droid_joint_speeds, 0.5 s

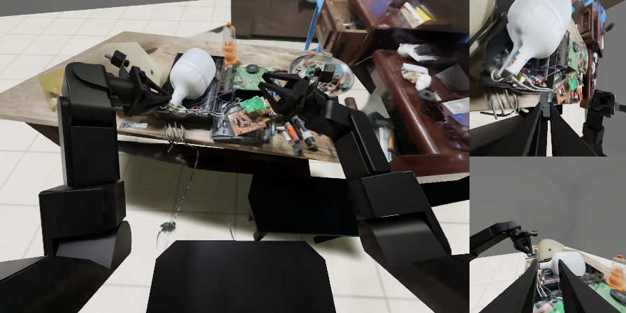R joints -24 13 11 -76 -26 62 -9, 584 -46 186, 31 88 35, 94 -35 5, 29. L joints 22 -13 5 101 54 25 -88, 592 201 129, 48 -64 -61, 4 -67 74, 13. Torso joints 200. Base. Camera 218 24 475, 50 0 -86, 0 -100 0

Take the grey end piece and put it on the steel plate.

[-0.29, -0.14, 0.17, 0.37, 0.53, 0.24, -0.78, 0.70, 0.04, 0.10, 0.06, 0.01, 0.57, 0.11, 0.15, 0.93, 0.000, 0.000, 0.000, 0.000]
